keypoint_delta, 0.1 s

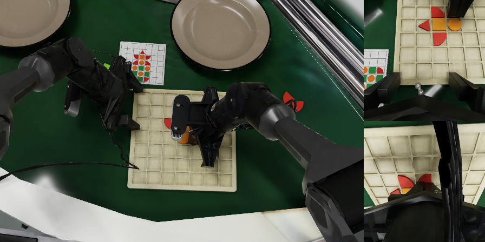R 71 843 297, -30 95 3, -7 1 -100, 0. L -55 842 360, 50 86 -2, -4 0 -100, 76. Camera 865, 5 93 36, 100 -5 0

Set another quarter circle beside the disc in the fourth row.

R503509493502501493502500493 L498515497497498488496506496
